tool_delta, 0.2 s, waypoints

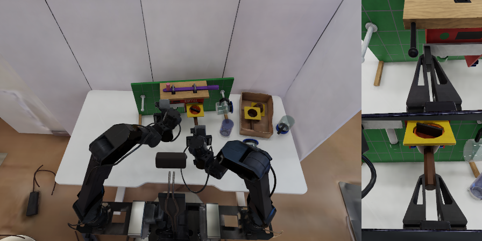R 72 812 509, -6 25 96, 100 0 6, 16. L -68 789 606, -5 34 94, 100 -1 6, 8. Camera 992, 0 82 57, 100 0 0

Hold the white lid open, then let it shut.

R501500505500500500484 L500500500500500500492
